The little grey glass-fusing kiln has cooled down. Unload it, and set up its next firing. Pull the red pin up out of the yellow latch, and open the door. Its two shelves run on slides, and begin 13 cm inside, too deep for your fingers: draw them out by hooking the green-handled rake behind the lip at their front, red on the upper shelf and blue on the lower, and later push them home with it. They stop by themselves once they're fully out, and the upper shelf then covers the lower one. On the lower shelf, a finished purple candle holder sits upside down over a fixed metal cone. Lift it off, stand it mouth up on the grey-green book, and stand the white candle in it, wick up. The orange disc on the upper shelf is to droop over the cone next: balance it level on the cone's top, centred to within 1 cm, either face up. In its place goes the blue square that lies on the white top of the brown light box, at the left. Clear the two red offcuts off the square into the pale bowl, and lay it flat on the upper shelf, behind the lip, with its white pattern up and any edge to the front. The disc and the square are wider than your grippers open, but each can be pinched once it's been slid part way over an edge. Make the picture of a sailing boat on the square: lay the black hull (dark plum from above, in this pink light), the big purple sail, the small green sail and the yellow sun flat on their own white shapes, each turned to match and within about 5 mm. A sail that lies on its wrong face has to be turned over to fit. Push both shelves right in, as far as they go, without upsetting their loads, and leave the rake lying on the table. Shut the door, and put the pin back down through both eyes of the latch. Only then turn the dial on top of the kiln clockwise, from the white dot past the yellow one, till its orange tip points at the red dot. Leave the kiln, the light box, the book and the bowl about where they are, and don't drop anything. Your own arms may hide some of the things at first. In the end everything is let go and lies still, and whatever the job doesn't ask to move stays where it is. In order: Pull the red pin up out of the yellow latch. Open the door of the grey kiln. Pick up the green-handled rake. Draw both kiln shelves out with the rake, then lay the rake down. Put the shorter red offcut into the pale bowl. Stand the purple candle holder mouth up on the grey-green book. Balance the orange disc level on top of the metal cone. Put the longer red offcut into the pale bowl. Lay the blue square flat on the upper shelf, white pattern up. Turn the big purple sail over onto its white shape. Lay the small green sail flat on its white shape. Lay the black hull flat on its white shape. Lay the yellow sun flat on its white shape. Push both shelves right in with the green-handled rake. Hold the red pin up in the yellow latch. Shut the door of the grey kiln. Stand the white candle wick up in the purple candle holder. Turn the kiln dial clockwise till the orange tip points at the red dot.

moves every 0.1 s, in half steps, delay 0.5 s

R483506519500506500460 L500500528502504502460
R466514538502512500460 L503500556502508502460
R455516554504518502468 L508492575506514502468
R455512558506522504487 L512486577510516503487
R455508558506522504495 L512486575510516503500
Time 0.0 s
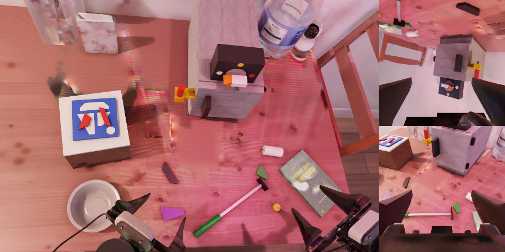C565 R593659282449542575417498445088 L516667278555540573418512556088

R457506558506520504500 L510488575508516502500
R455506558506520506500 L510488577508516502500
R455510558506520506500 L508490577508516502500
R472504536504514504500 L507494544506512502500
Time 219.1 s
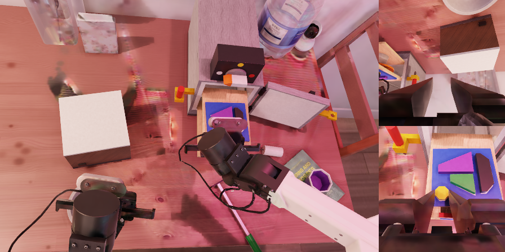C565 R547676323498571571400500497024 L489660287508570571401500511026

R502466492
R503446478
R506436466
R508440468
R508452472
R507478484
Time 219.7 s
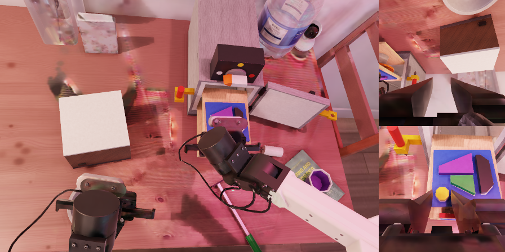C565 R547674323497571571400500496027 L489660287508570571401500511026

R506492494
R504498498
R502498498
hold
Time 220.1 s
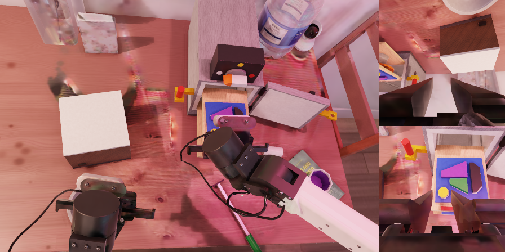C565 R547663319496571571400499495027 L489660287508570571401500511026

hold
hold
hold
R513514479500496500515
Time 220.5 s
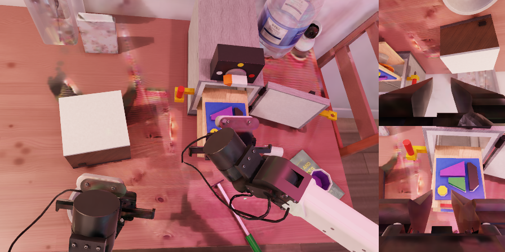C565 R547661317497571570400500496027 L489660287508570571401500511026

R522530459500490500515
R525534449502486502509
R519534449504484504500
R517534449504484504500
R517534449504484504500
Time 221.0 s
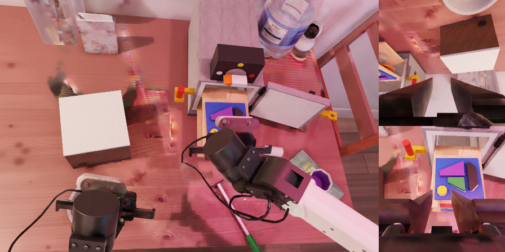C565 R548662317498571570400500496030 L489660287508570571401500511026

R519534447502482504500
R519534447502482504500
R519534447502484504500
R519536447502484504500
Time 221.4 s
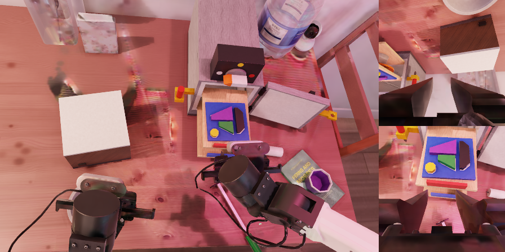C565 R555670307494571570401501490041 L489660287508570571401500511026

R519536447502484504500
R519536445504482504500
R519536445504482504500
R519536447502484504500
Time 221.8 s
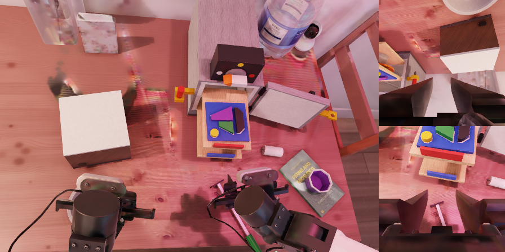C565 R560677296487570570402501481041 L489660287508570571401500511026

R519534447502484504500
R521536445502484502500
R521536445502484502500
R521532449502486504500
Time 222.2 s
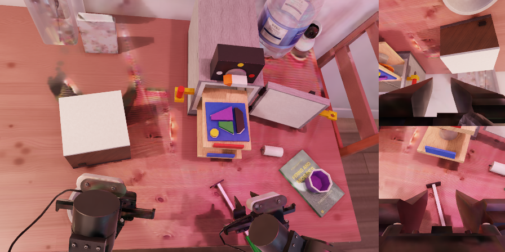C565 R566686285480569569404501472041 L489660287508570571401500511026

R519528455502488504500
R516522463502490504500
R512518471502492504500
R507510480502496504500
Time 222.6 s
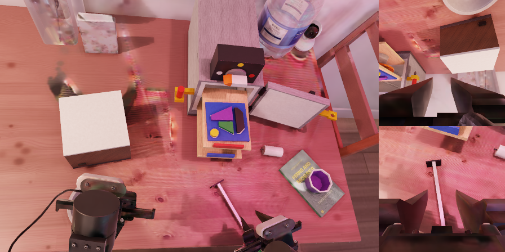C565 R571693275473569568407501463041 L489660287508570571401500511026

R505508484502496504500
R505506486
R505506486502496502500
R503504488
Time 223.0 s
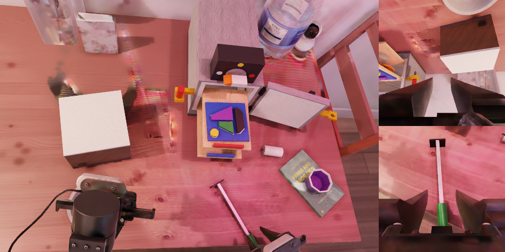C565 R576700266468568565411501455041 L489660287508570571401500511026

R503504490
R505504490500498504500
R505504490
R500502494
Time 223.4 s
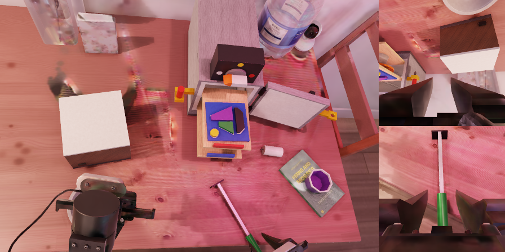C565 R577702263466568565412501452041 L489660287508570571401500511026

hold
R496496500
hold
hold
